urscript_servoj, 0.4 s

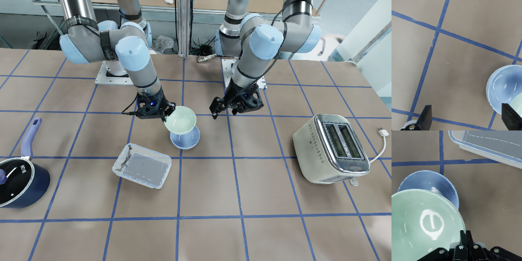R joints 106 -83 115 -125 -82 15, 432 -71 139, -1 16 -99, 1 -99 -16, 3. L joints -95 -89 -119 -58 82 -24, 439 167 178, 5 -15 -99, 35 -93 16, 87. Camera 812 19 706, -50 6 -87, 2 100 6
servoj([1.8415, -1.4483, 2.0043, -2.1848, -1.4283, 0.2691]) # right
rq_move(247) # right
servoj([-1.6518, -1.5462, -2.0774, -1.0092, 1.4262, -0.4197]) # left
rq_move(1) # left

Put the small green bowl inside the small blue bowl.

servoj([1.8713, -1.3495, 1.9209, -2.2084, -1.4319, 0.2991]) # right
rq_move(255) # right
rq_move(0) # left
